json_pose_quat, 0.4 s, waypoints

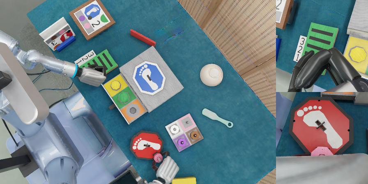R 315 -306 43, -8 69 -72, 100 10 -2, 40, tips -23 88 122, -41 118 147, -39 76 93, -50 75 74, -64 75 60. L 328 182 136, 35 38 -86, 28 -92 -29, 33, tips 12 93 122, 34 117 149, 30 71 85, 43 79 70, 57 75 56. Camera 304 -154 1217, 10 14 -99, 82 -58 0
{"right": {"position": [0.315, -0.306, 0.043], "rotation": [0.281, -0.626, -0.685, -0.245], "gripper": 0.040, "thumb": [-0.023, 0.088, 0.122], "index": [-0.041, 0.118, 0.147], "middle": [-0.039, 0.076, 0.093], "ring": [-0.050, 0.075, 0.074], "little": [-0.064, 0.075, 0.060]}, "left": {"position": [0.328, 0.182, 0.136], "rotation": [0.173, -0.958, -0.109, -0.203], "gripper": 0.033, "thumb": [0.012, 0.093, 0.122], "index": [0.034, 0.117, 0.149], "middle": [0.030, 0.071, 0.085], "ring": [0.043, 0.079, 0.070], "little": [0.057, 0.075, 0.056]}}

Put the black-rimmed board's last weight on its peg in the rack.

{"right": {"position": [0.326, -0.326, 0.120], "rotation": [0.279, -0.625, -0.688, -0.243], "gripper": 0.020}, "left": {"gripper": 0.040}}
